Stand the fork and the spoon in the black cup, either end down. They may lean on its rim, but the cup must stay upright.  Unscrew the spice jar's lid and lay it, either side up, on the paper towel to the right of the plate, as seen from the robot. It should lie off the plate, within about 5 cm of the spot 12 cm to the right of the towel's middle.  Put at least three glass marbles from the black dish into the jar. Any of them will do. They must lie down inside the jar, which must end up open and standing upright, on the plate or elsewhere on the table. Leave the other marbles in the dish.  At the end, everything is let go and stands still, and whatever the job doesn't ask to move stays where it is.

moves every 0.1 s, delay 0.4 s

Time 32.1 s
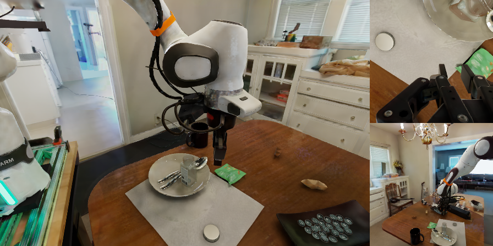C527 R528591356499600502515498599027e435454350

R542515481500509502500
R544516480500510502500
R547516478500511503500
R540515482500508503500
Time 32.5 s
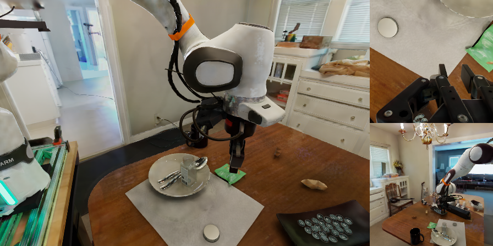C527 R537593351499600503523497597027e441458348

R542516481499509502500
R544516480499510502500
R548517478500511502500
R541516482500508502500
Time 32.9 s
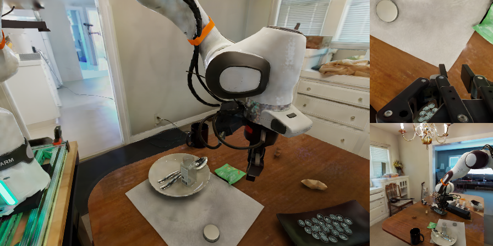C527 R548595345498600504533497594027e447465347

R542518481500508502500
R541519481499508502500
R541519482499507502500
R537518484499506502500
